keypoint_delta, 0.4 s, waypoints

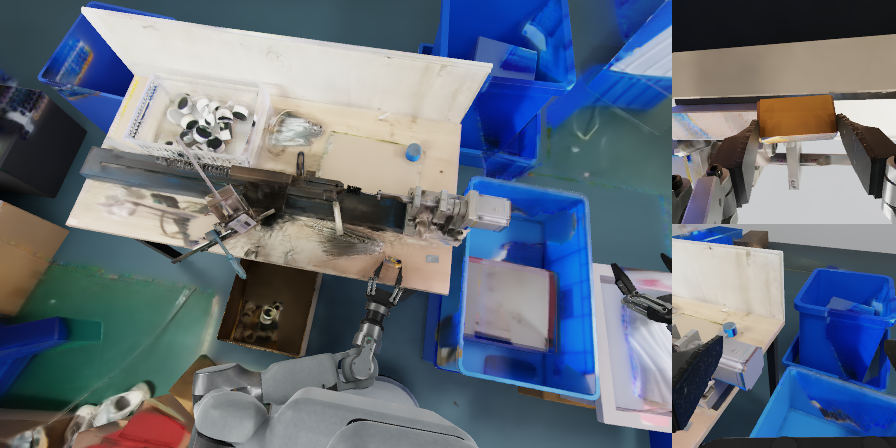R 575 658 164, -19 28 94, 98 0 19, 100. L 162 1013 231, 35 7 93, -94 0 35, 50. Camera 1046, 0 94 34, 100 0 0

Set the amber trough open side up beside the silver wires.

L498512500504500498496500502
